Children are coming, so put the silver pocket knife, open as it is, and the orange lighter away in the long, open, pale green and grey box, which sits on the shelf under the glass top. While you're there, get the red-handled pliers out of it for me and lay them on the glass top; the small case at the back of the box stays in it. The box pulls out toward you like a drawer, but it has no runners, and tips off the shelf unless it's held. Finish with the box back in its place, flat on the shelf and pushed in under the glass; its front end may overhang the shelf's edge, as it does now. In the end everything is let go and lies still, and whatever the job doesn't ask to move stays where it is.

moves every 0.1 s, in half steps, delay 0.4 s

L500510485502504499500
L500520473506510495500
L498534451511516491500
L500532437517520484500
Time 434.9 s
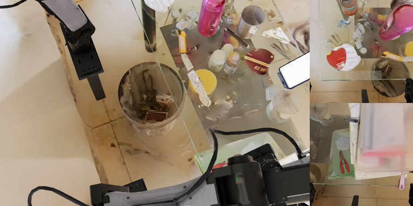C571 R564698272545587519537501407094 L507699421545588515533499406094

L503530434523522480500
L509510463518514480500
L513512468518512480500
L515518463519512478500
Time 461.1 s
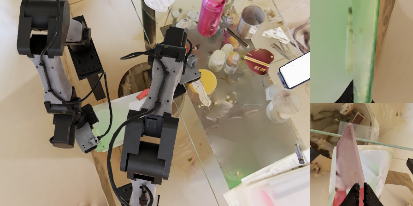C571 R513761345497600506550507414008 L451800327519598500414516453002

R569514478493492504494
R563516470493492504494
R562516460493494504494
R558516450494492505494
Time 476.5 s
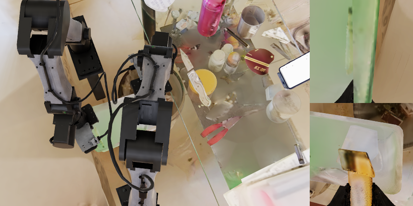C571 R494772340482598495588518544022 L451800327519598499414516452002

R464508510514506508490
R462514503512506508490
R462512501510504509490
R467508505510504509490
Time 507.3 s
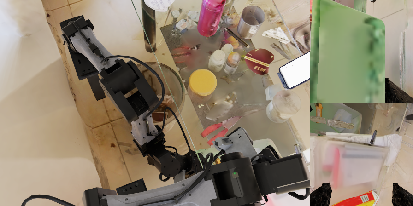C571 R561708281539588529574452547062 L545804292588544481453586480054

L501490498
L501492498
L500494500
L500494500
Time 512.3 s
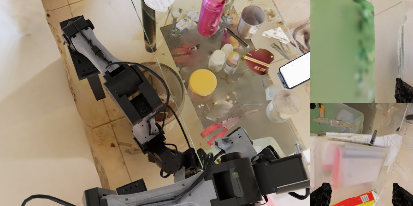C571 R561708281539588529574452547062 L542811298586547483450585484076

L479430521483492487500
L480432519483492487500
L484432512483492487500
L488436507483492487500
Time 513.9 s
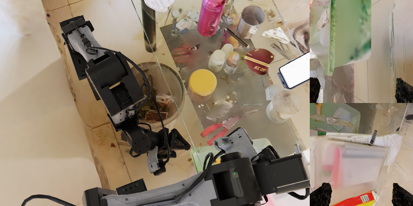C571 R561708281539588529574452547062 L524802310586547481450585485077

L504462495488494490500
L504472495492496493500
L502486499497496497500
hold
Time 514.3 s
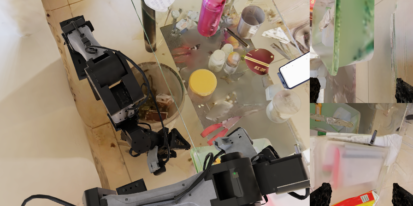C571 R561708281539588529574452547062 L525801310587546481451585483077

L499504504
L498506501
L498506501
L498506501
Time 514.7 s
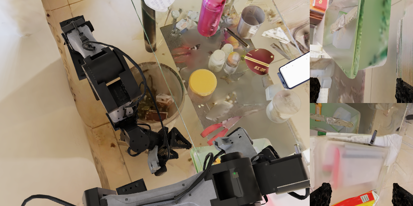C571 R561708281539588529574452547062 L525796309589542481455586477077

L499506502
L499506502
L499506502
L499506502
L499506502
L507506490501504498500
L515506477501508498500
L527506458499512496488
L538508440497518495488
L538518434499522496485
L538528440501524496491
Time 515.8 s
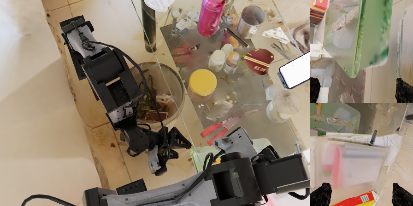C571 R561708281539588529574452547062 L526796308589541481455586477077

L539532447501520496490
L537530446501520496494
L535528450501516498495
L532530455502512499500
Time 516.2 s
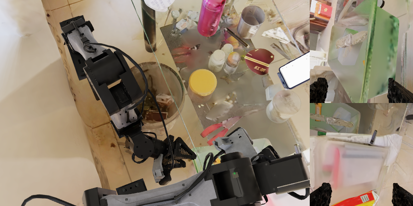C571 R561708281539588529574452547062 L531794298589537474457587477057

L529536465506510502500
L524546474509508505500
L514548487511506505500
L507546498511506505500
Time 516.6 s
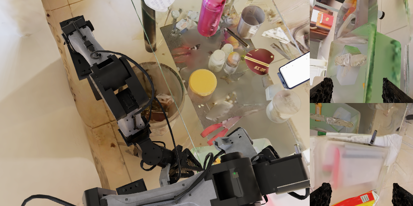C571 R561708281539588529574452547062 L536794291589534469459588477051

L507544504509506505500
L512542501509506505500
L517540499507506504500
L522538496507506504500
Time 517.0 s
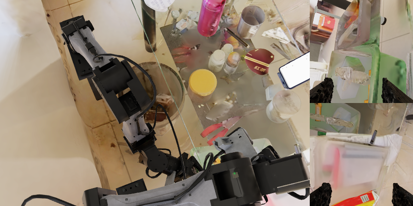C571 R561708281539588529574452547062 L539794286589533468459588477050

L522538496507506504500
L522540496507506504500
L522540496507506504500
L522542496507506504500
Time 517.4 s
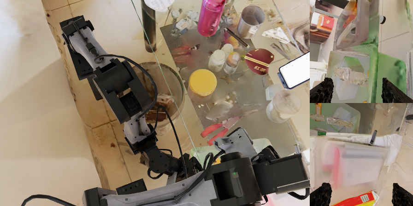C571 R561708281539588529574452547062 L541795285589533468459588477050

L518540501507506504500
L518542501509506505500
L518542501509506505500
L518540501509506505500
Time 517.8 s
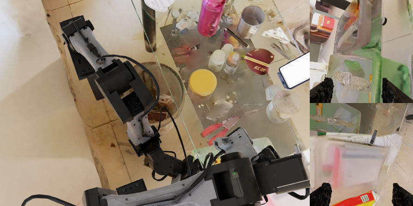C571 R561708281539588529574452547062 L544795284589533468459588477050

L516542503507506504500
L516542503507506504500
L514542502507506504500
L511540505507504504500
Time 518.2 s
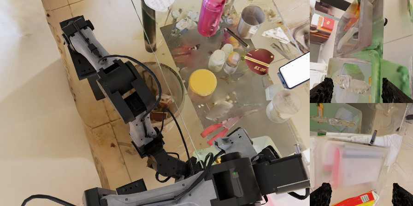C571 R561708281539588529574452547062 L546795283589533468459588477050

L508540507507504504500
L507538506507504504500
L507538506507504504500
L507538506507504504500
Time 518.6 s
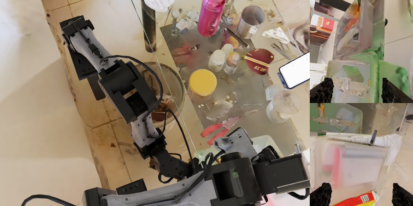C571 R561708281539588529574452547062 L547795282589533468459588478050

L505532506505504504500
L503522505505504504500
L501508498
L500496494
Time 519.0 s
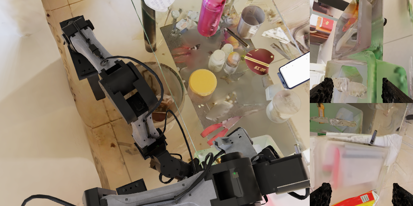C571 R561708281539588529574452547062 L548797283588534468458588478050

L500494494
L499496496
L499496498
L499496498
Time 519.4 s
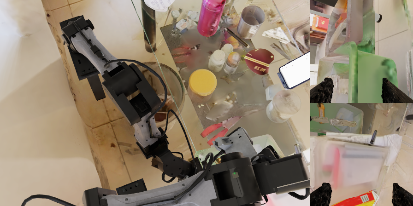C571 R561708281539588529574452547062 L548801284587537468456588482050

L499496498
L499496498
L499496498
L501496498
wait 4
L488494505
L476492512
L457490525
L444480534
L441458539492498493500
L448440541486498490500
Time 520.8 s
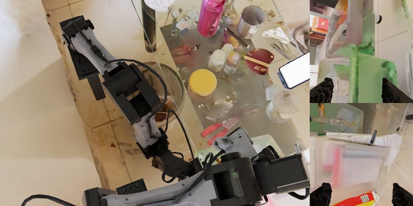C571 R561708281539588529574452547062 L548801284587537467456588482050

L465442535486496490500
L475444534486494490504
L481444530484494489500
L481444530486494490500
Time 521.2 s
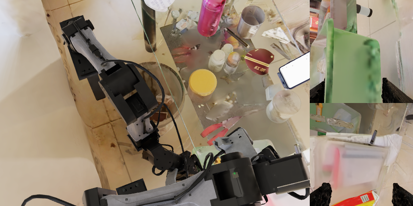C571 R561708281539588529574452547062 L537804292585542467452587488050

L485442523484494489500
L489444518486494490500
L495446509486494490500
L496448507486494490500
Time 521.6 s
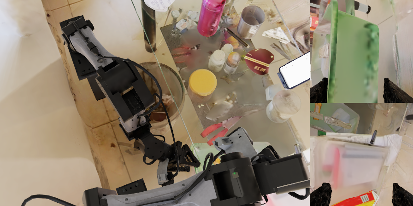C571 R561708281539588529574452547062 L533804298585542467452587488053

L496450507486494490500
L494452513488494492500
L494452513488494492500
L494452513488494492500
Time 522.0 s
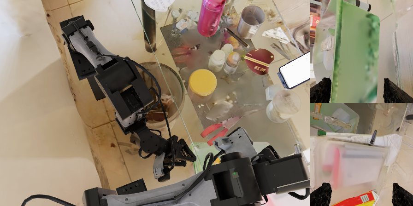C571 R561708281539588529574452547062 L531802302585541467452587487053

L498452508486494490500
L501454502486494490500
L502456499488494492500
L502460501490494493500
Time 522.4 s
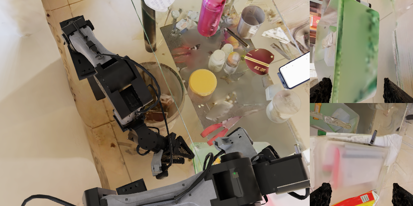C571 R561708281539588529574452547062 L529802304585542467452587487053

L502460501490494493500
L502462501490494493500
L502464499490494493500
L502476499493496496500
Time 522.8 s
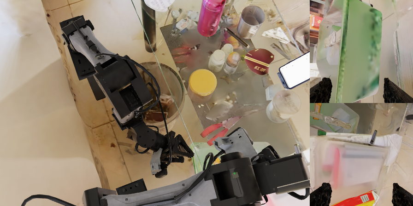C571 R561708281539588529574452547062 L529801304585541467453587486053

L501490502
hold
L499504504
hold
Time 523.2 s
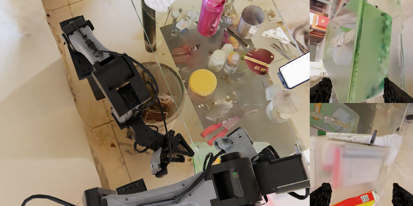C571 R561708281539588529574452547062 L529797304587537467456588482053

hold
hold
L492508498501500498500
L485512494
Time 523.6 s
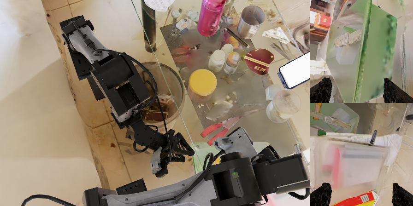C571 R561708281539588529574452547062 L529796304587536467457588481053

L479520488504500495500
L475534484506500493500
L489550482510500488488
L503564484515498484488
L515562484518498480467
L522554481519498476473
L524540476519498476477
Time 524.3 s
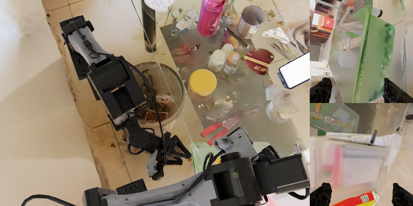C571 R561708281539588529574452547062 L526795301588533466459589480051

L522536473519500478490
L519532476517500484490
L517532478515500490500
L515534484516500494500
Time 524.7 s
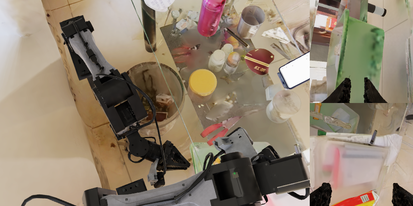C571 R561708281539588529574452547062 L530802296592524469470594483010

L513538485515502498500
L505546497516502503500
L498554506519502506500
L502558507521502506500
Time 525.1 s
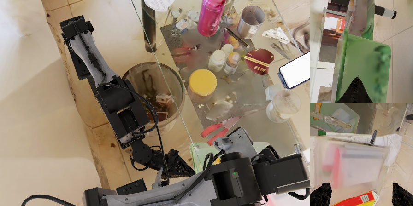C571 R561708281539588529574452547062 L534801290594516470478596484000

L509558505521502506500
L517558499519502506500
L520558495519502506500
L520560495519502508500
